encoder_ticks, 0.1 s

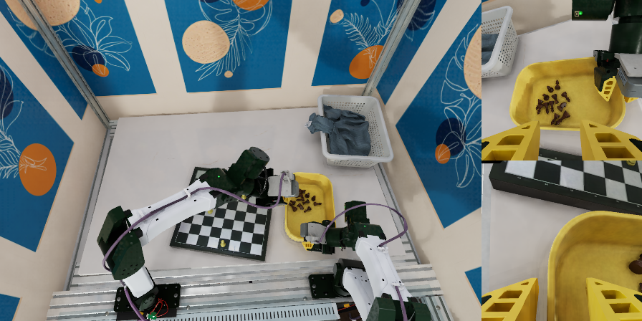R joints -10 47 18 -49 -47 -93, 144 -209 58, 28 69 -67, 96 -14 24, 35. L joints -56 99 85 -26 22 37, 223 -134 231, 9 -80 -59, -96 9 -26, 26. Camera -138 4 954, 55 -1 -83, -5 -100 -2
1938,2585,2254,1495,1516,990,35,1410,3172,3017,1751,2295,2467,26

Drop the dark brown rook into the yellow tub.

1930,2547,2333,1362,1519,983,36,1410,3172,3017,1751,2295,2467,27
